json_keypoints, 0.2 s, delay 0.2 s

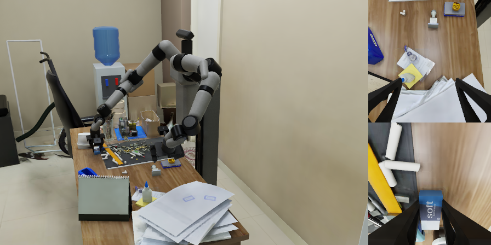R 538 -143 19, 0 1 -100, 100 3 0, 34. L 292 461 207, 1 -57 -82, -100 0 -1, 89. Base. Camera 636 1714 847, -31 -89 -34, -95 33 0
{"right": {"points": [537.7, -144.3, 138.7, 510.6, -144.2, 18.7, 564.8, -142.6, 18.7]}, "left": {"points": [291.2, 528.9, 305.6, 237.5, 461.0, 206.2, 346.6, 460.4, 207.4]}, "base": [0.0, 0.0, 0.000]}

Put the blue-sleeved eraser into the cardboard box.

{"right": {"points": [534.9, -141.8, 150.4, 524.0, -140.8, 30.5, 544.2, -140.2, 30.4]}, "left": {"points": [291.4, 528.9, 305.3, 237.1, 460.9, 206.0, 347.1, 460.3, 207.2]}, "base": [0.0, 0.0, -0.001]}
